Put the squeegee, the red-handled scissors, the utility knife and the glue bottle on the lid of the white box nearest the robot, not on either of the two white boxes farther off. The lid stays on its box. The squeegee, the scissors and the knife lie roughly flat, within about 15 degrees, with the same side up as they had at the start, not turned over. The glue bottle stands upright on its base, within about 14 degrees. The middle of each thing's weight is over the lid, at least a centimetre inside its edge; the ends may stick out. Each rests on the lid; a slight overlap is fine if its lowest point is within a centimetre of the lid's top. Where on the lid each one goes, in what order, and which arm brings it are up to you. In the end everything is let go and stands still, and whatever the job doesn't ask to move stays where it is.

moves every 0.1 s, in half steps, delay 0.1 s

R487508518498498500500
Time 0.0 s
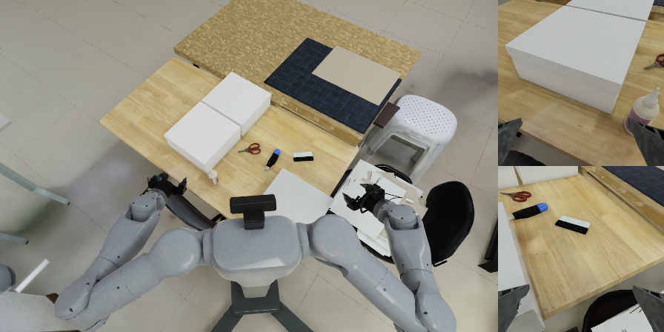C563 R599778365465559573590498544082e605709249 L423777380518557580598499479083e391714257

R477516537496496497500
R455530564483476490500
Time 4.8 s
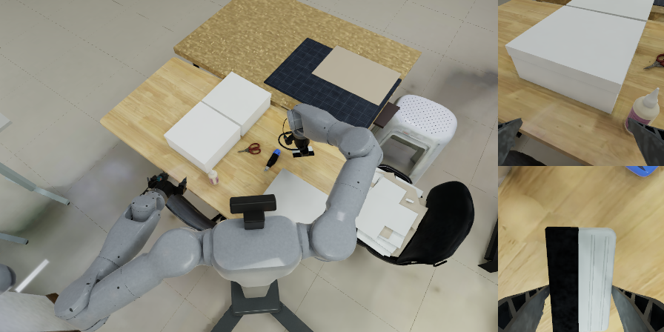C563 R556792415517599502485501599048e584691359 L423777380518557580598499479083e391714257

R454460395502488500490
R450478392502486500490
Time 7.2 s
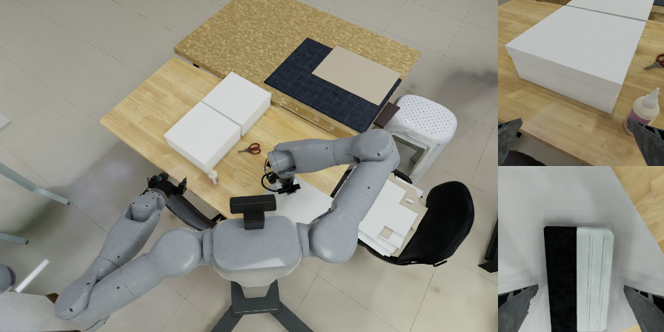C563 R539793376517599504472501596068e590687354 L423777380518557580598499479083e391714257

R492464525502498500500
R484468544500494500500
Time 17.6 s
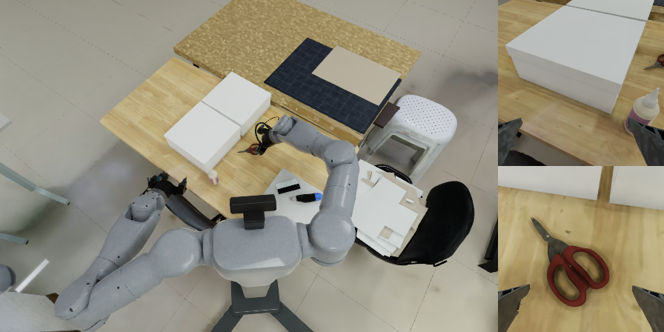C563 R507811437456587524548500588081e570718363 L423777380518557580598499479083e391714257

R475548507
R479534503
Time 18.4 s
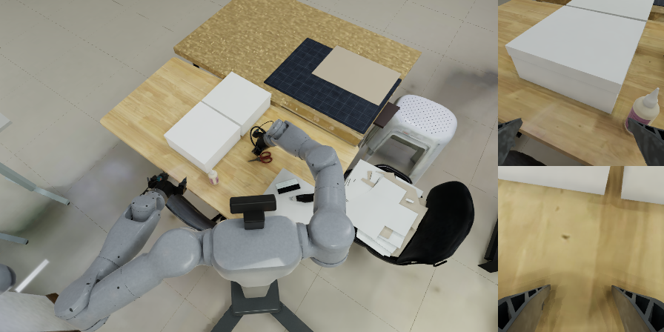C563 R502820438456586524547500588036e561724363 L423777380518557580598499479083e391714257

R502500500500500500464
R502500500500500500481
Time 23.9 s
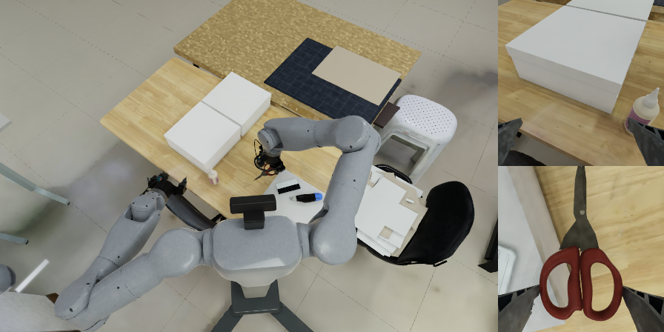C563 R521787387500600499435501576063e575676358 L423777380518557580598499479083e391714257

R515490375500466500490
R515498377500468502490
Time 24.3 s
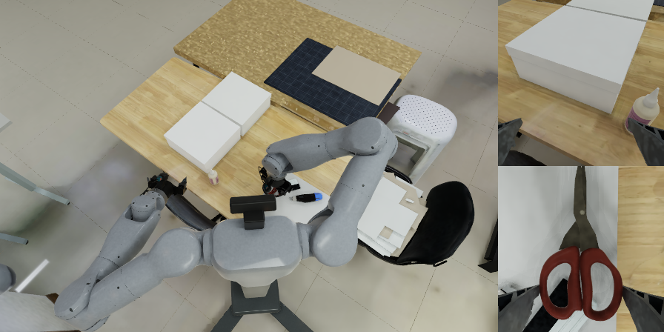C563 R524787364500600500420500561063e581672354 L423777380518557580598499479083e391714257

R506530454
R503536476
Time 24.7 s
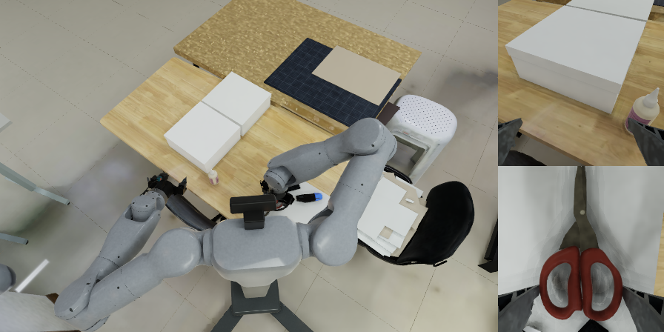C563 R525793357500600499419501559063e581675355 L423777380518557580598499479083e391714257

R500508502500500500520
R502504502500500500520
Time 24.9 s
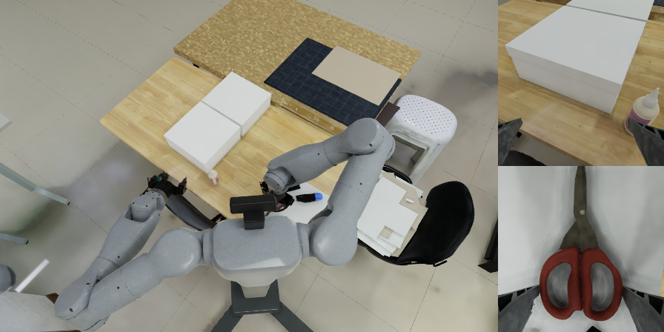C563 R525794357500600499419501559065e581676356 L423777380518557580598499479083e391714257

R502500502500500500517
hold
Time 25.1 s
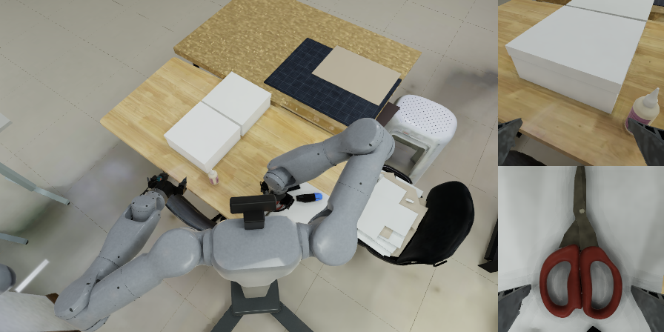C563 R525794357500600499419501559081e581676356 L423777380518557580598499479083e391714257

hold
hold
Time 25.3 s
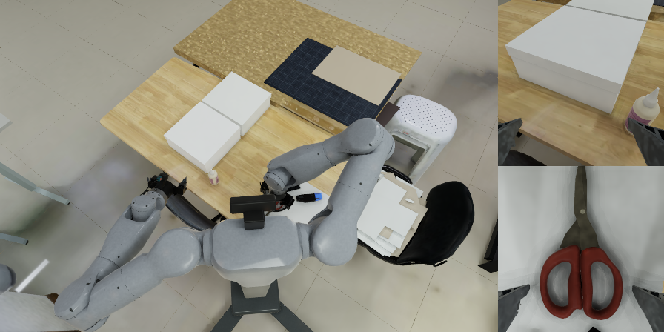C563 R525794358500600499419501559082e581675356 L423777380518557580598499479083e391714257

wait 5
R500484500
R498470500
R479466509
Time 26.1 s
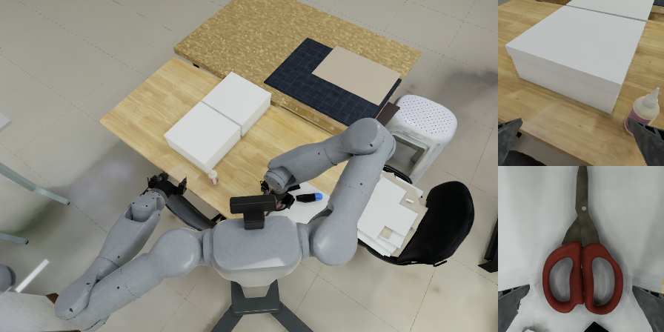C563 R525791358501600499419501559082e581674355 L423777380518557580598499479083e391714257

R463468521500500502500
R431480543495516507500
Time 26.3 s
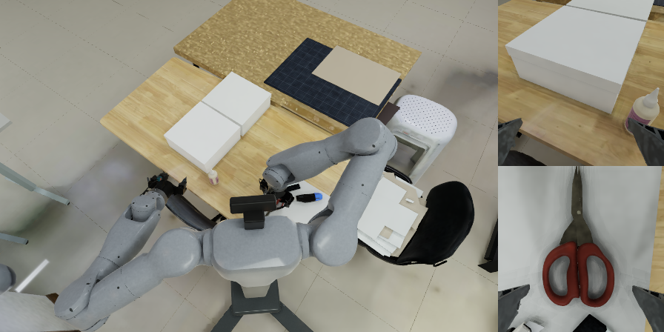C563 R522788359501600498420502560082e580673355 L423777380518557580598499479083e391714257

R407488558488530513500
R396498564483542520495
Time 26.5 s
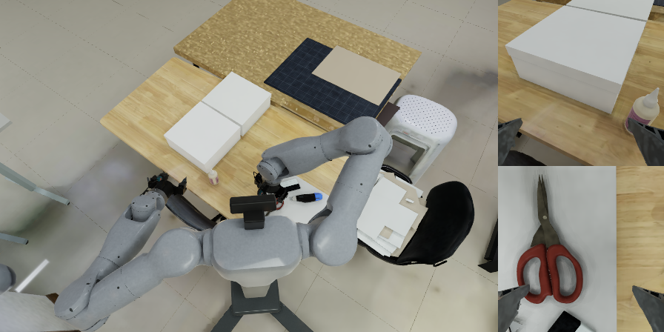C563 R513787365496600494427501568082e577676358 L423777380518557580598499479083e391714257

R390502566480550526495
R390506566482554528494
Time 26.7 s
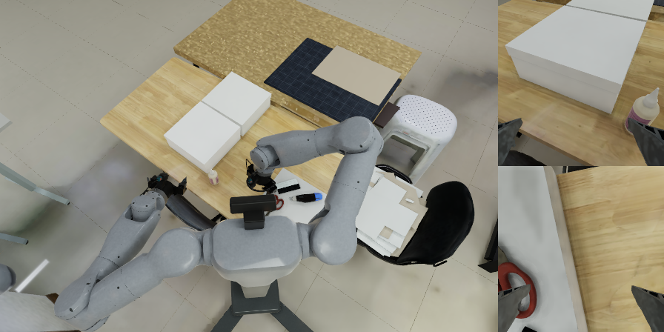C563 R502786372485598489440500580078e575681361 L423777380518557580598499479083e391714257

R390506566484554528500
R390506564486554530500
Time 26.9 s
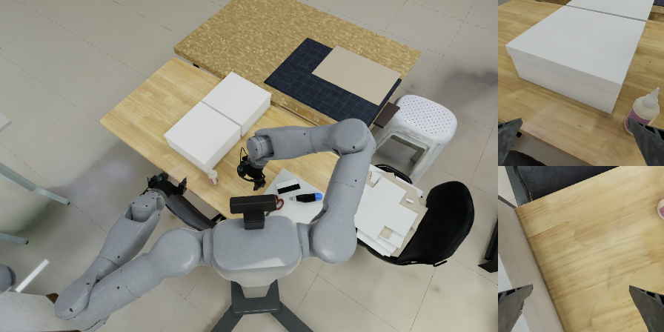C563 R491786379473595487458500591075e573688363 L423777380518557580598499479083e391714257

R390504566489554533500
R399506557492544527500
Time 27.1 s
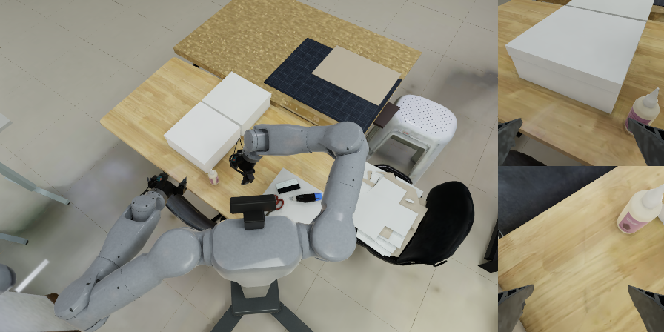C563 R480786386460591491477499597075e571694364 L423777380518557580598499479083e391714257

R408506550493534521500
R431504535496518512500
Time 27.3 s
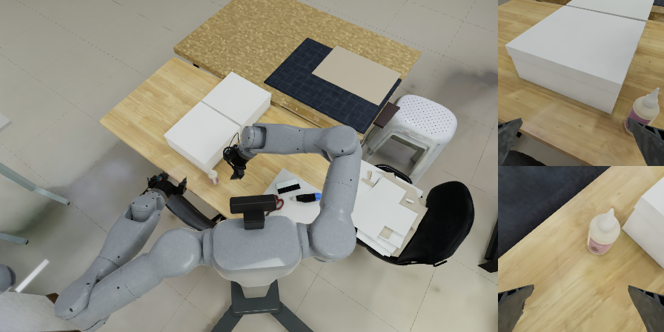C563 R471787392452587495490500599075e568699366 L423777380518557580598499479083e391714257

R453504520499506504500
R475502507
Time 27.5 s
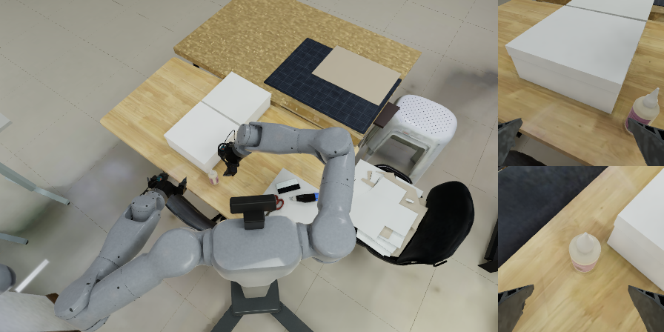C563 R467787395450587497492499600075e564702366 L423777380518557580598499479083e391714257

R488500498
R496500497
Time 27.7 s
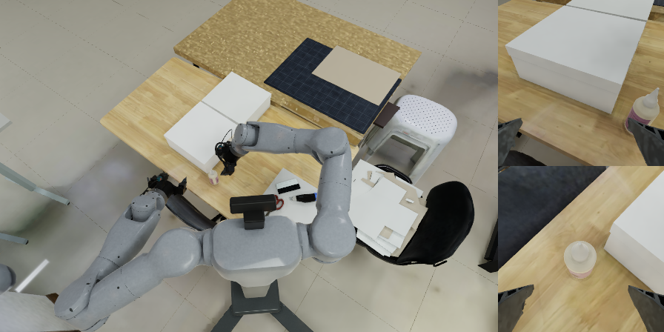C563 R466787395450587497492499600075e563702367 L423777380518557580598499479083e391714257

R496500497
R496500497
R496500497
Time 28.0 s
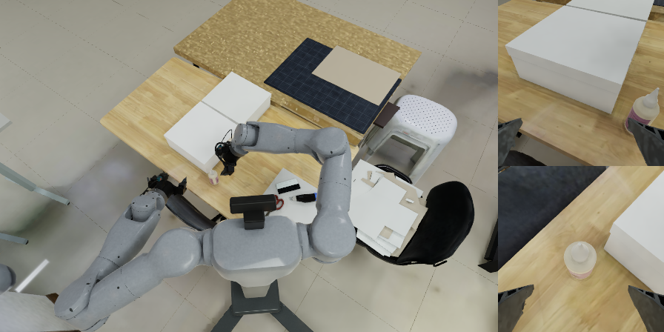C563 R465787395450587497492500600075e563702367 L423777380518557580598499479083e391714257

hold
hold
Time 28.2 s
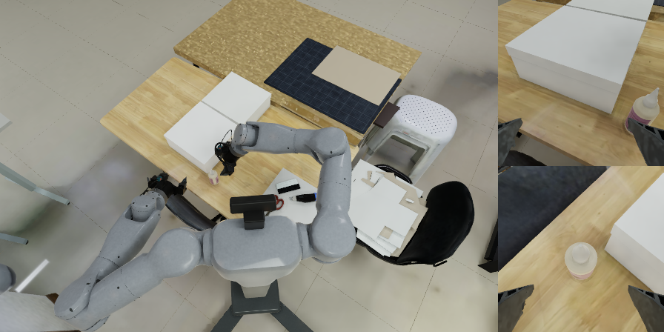C563 R465787395450587496492500600075e563702367 L423777380518557580598499479083e391714257

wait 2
R490520499
R480540499
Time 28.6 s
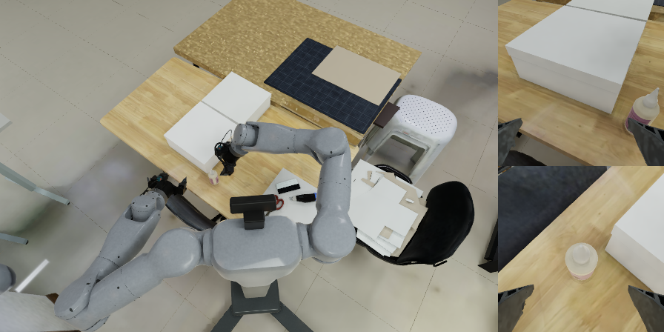C563 R464788395450587497493500600075e562703367 L423777380518557580598499479083e391714257

R465568493
R457588492
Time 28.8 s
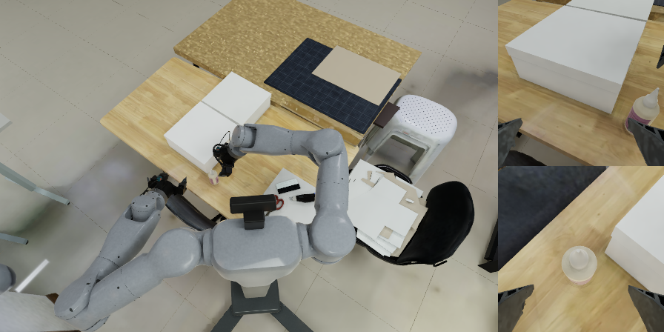C563 R461794396450586497493499600075e558707367 L423777380518557580598499479083e391714257

R461576489
R471554490
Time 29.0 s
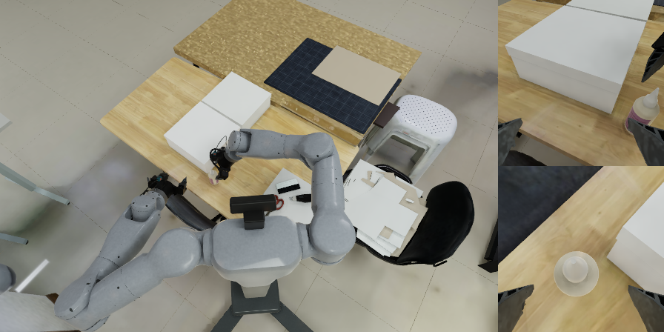C563 R457802394450586496493500600075e553712367 L423777380518557580598499479083e391714257

R482532496
R490522497
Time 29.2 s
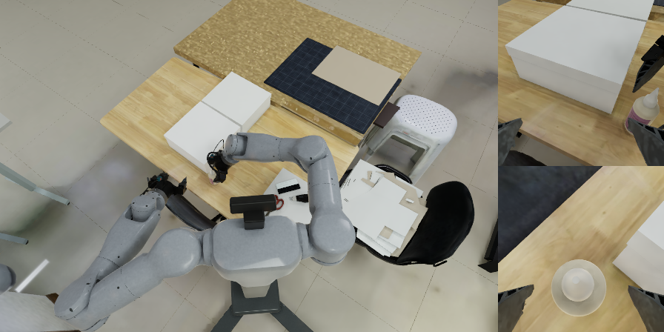C563 R455805394450586496493500600075e550714366 L423777380518557580598499479083e391714257

R496512497500498500460
R500506500500498500460
